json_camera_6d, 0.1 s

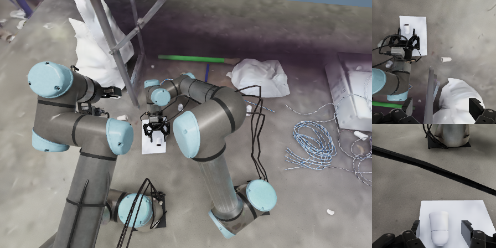R -149 90 1067, 5 93 38, -100 5 0, 67. L -298 -103 720, -4 -3 100, -100 9 -4, 88. Camera 1007, -2 -47 -88
{"right": {"position": [-0.149, 0.090, 1.067], "rotation": [0.024, 0.376, -0.926, -0.999, 0.053, -0.004], "gripper": 0.067}, "left": {"position": [-0.298, -0.103, 0.720], "rotation": [0.092, 0.995, 0.034, -0.995, 0.093, -0.036], "gripper": 0.088}}

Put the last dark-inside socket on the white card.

{"right": {"position": [-0.149, 0.086, 1.059], "rotation": [0.041, 0.513, -0.858, -0.998, 0.060, -0.013], "gripper": 0.066}, "left": {"position": [-0.298, -0.103, 0.720], "rotation": [0.092, 0.995, 0.034, -0.995, 0.093, -0.036], "gripper": 0.088}}
